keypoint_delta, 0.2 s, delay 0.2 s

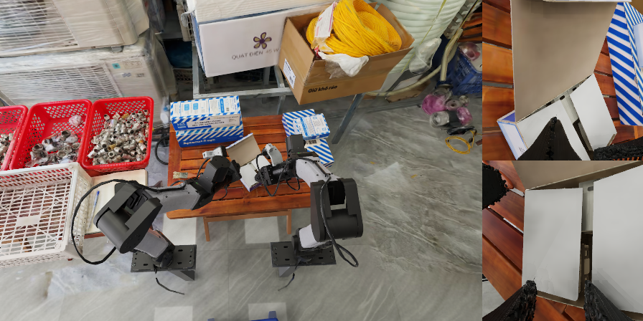R 64 919 428, -64 75 15, 71 51 48, 35. L -19 900 462, 46 57 68, 75 -66 3, 0. Camera 983, -1 88 48, 100 1 0

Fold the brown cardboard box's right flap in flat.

R503498507499500513508500518 L465499512498513491484504505
